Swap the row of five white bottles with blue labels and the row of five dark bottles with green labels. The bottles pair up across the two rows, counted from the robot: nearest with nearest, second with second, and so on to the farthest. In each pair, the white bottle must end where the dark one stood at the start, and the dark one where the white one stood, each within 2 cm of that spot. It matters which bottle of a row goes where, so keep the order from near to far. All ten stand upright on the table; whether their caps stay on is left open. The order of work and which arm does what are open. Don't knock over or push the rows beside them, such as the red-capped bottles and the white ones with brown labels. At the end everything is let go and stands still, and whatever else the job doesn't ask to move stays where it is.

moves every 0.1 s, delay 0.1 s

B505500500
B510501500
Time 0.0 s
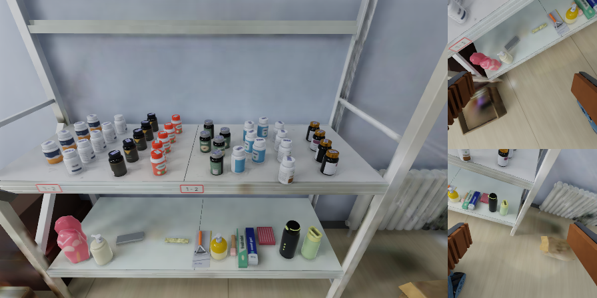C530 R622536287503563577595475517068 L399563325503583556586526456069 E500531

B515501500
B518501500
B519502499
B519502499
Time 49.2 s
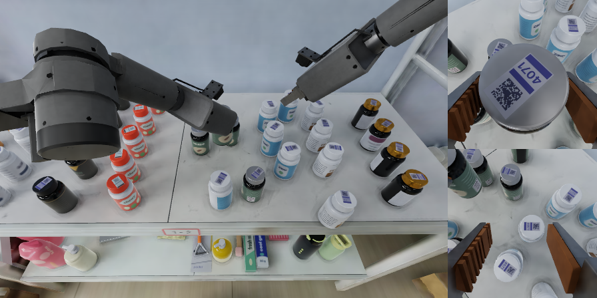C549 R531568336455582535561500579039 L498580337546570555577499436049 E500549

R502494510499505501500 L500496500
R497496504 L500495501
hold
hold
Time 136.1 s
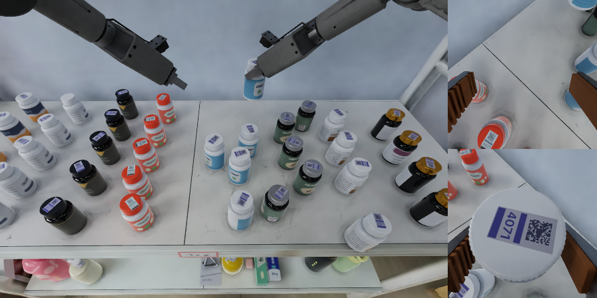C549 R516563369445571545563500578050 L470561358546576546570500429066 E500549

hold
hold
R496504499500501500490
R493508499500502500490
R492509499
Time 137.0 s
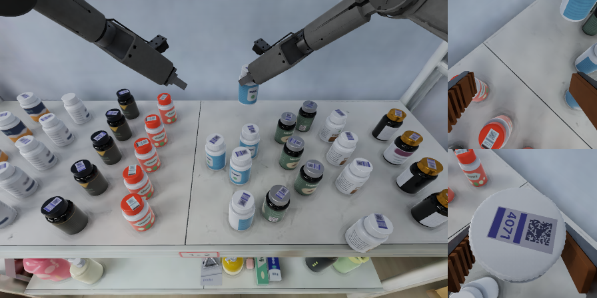C549 R513567369447571547567501574050 L471561358546576546570500429066 E500549

R490509499
R490509499500502499490
R490510498
R490510498501502500490
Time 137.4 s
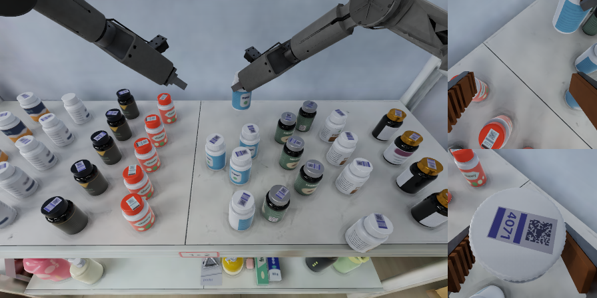C549 R509571368449571549569500572050 L471561358546576546570500429066 E500549

R491509499
R491509499500502500490
R490510499
R490510499500502500490
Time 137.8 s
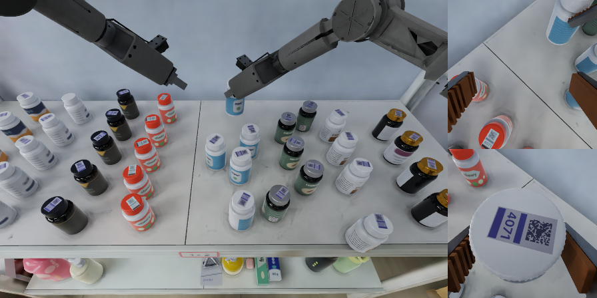C549 R504575368450571550571500570050 L471561358546576546570500429066 E500549

R491510499
R491509498500502500490
R490509498
R491510499500502499490
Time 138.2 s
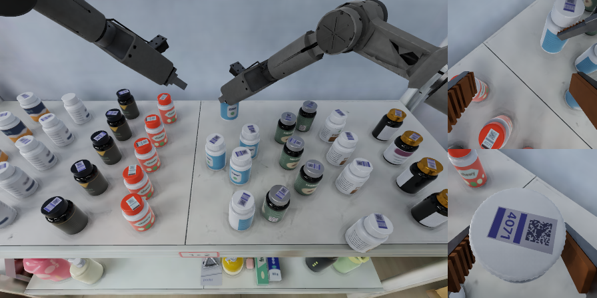C549 R501579367452571552574501568050 L471561358546576546570500429066 E500549

R491511499
R491510499501501500490
R491511498500502500490
R492511499
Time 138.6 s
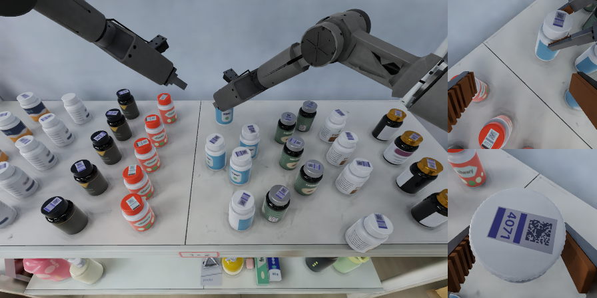C549 R497584367454571554576500565050 L471561358546576546570500428066 E500549

R492511498500501500490
R494512499
R495513500500501500490
R497513500
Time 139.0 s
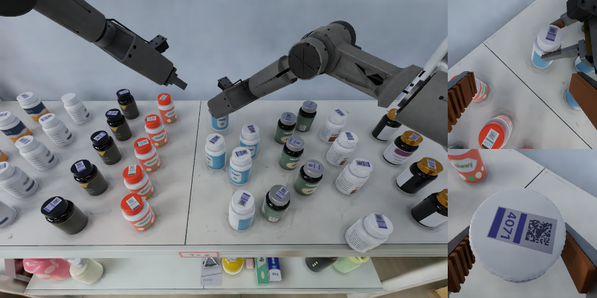C549 R494588367455571554577500564050 L471561358546576546570500429066 E500549

R499512499
R501510500
R500507500
R500504500500500500514
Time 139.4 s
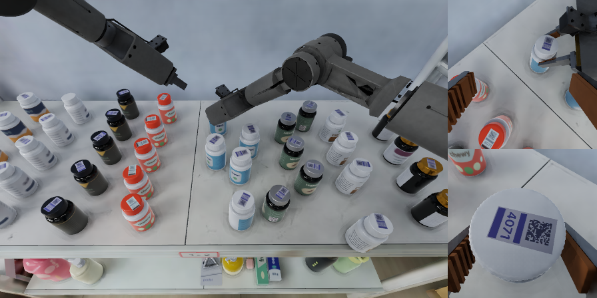C549 R493593367455571554577500564050 L471561358546576546570500429066 E500549

R500501500500500500513
hold
hold
hold
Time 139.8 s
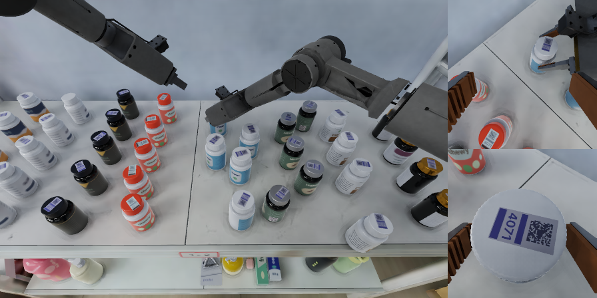C549 R493593367455571554577500564063 L471561358546576546570500429066 E500549

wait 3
R500491500
R500482500
R500469500
R500461500
R500470500
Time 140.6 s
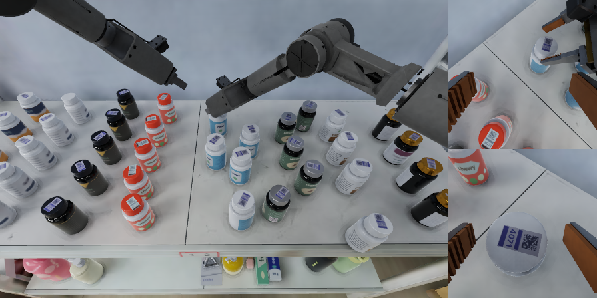C549 R494584367455571554577500564063 L471561358546576546570500429066 E500549

R499483499
R500494499
R500498500
hold
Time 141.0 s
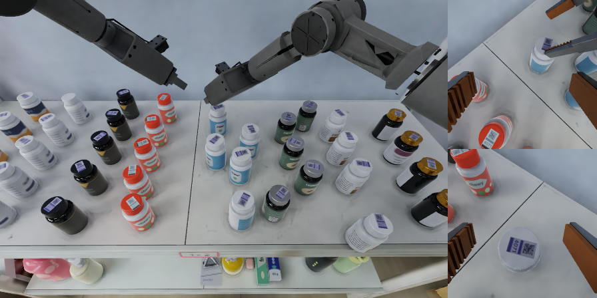C549 R493578367455571554577500564063 L471561358546576546570500429066 E500549

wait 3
R507494500
R514488500
R525480501
R533475501
